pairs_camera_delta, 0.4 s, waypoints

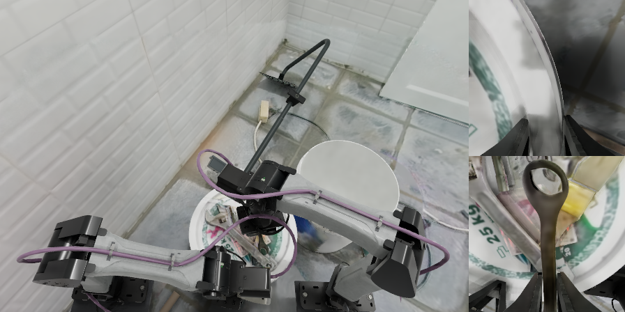R 61 185 715, 1 55 83, 98 -18 10, 11. L 2 332 724, 16 45 88, -18 89 -42, 24. Camera 1077, 2 -55 -84

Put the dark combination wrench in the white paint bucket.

R: position x=+60 y=-38 z=+14 rotation rx=+2.5 ry=-4.5 rz=-10.7 grip=-11 | L: position x=+0 y=+2 z=-1 rotation rx=-0.3 ry=+0.0 rz=+0.1 grip=-24
